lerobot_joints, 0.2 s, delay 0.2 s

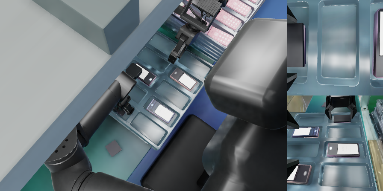R joints -77 -78 105 -119 -140 40 -21, 293 -180 154, 1 60 -80, 1 -80 -60, 54. L joints -75 19 -108 -96 54 70 -15, 372 67 20, 0 2 -100, -100 -3 0, 85. Camera 146 206 944, 18 -24 -95, -80 -60 0
{"right_j1.pos": -77.0, "right_j2.pos": -77.8, "right_j3.pos": 104.6, "right_j4.pos": -118.6, "right_j5.pos": -140.5, "right_j6.pos": 40.3, "right_j7.pos": -20.9, "right_grip.pos": 51, "left_j1.pos": -75.4, "left_j2.pos": 18.9, "left_j3.pos": -108.4, "left_j4.pos": -95.6, "left_j5.pos": 54.2, "left_j6.pos": 69.5, "left_j7.pos": -15.0, "left_grip.pos": 80}

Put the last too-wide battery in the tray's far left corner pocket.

{"right_j1.pos": -77.0, "right_j2.pos": -77.8, "right_j3.pos": 104.6, "right_j4.pos": -118.6, "right_j5.pos": -140.5, "right_j6.pos": 40.3, "right_j7.pos": -20.9, "right_grip.pos": 51, "left_j1.pos": -82.1, "left_j2.pos": 29.4, "left_j3.pos": -112.2, "left_j4.pos": -111.9, "left_j5.pos": 52.7, "left_j6.pos": 69.0, "left_j7.pos": -16.0, "left_grip.pos": 66}
